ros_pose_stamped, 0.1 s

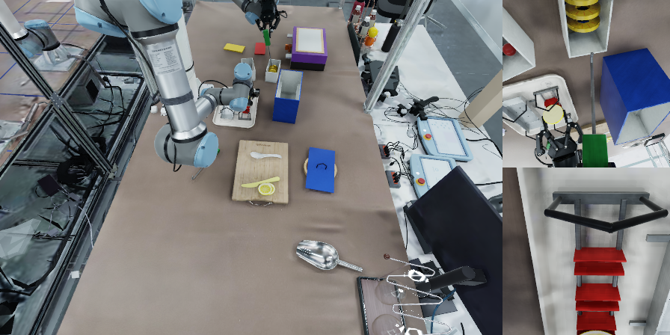R 326 -17 57, 1 50 -87, -100 3 0, 57. L 416 236 263, 3 -81 -59, 96 -14 24, 26. Camera 419 -1121 994, -3 57 -82, 100 7 1
right_pose: {position: {x: 0.3259, y: -0.0166, z: 0.0566}, orientation: {x: -0.673, y: 0.693, z: 0.180, w: 0.186}}
right_gripper: {position: 0.0573}
left_pose: {position: {x: 0.4158, y: 0.2363, z: 0.2632}, orientation: {x: 0.708, y: 0.541, z: -0.262, w: 0.371}}
left_gripper: {position: 0.0256}

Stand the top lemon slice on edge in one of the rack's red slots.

right_pose: {position: {x: 0.3258, y: -0.0166, z: 0.0526}, orientation: {x: -0.673, y: 0.693, z: 0.180, w: 0.186}}
right_gripper: {position: 0.0167}
left_pose: {position: {x: 0.4158, y: 0.2363, z: 0.2632}, orientation: {x: 0.709, y: 0.540, z: -0.262, w: 0.371}}
left_gripper: {position: 0.0000}
